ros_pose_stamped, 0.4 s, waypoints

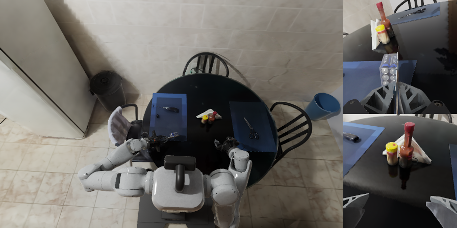R 356 -304 156, 77 21 -61, 27 -96 1, 79. L 371 76 92, 43 -80 -42, -90 -32 -31, 1. Camera -143 28 1320, 51 2 -86, 5 -100 1
right_pose: {position: {x: 0.3558, y: -0.3037, z: 0.1558}, orientation: {x: -0.888, y: -0.124, z: -0.439, w: 0.058}}
right_gripper: {position: 0.0788}
left_pose: {position: {x: 0.3713, y: 0.0765, z: 0.0916}, orientation: {x: 0.637, y: -0.552, z: 0.502, w: 0.194}}
left_gripper: {position: 0.0013}

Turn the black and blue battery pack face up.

left_pose: {position: {x: 0.3287, y: 0.0752, z: 0.0828}, orientation: {x: 0.499, y: -0.682, z: 0.529, w: 0.078}}
left_gripper: {position: 0.0004}
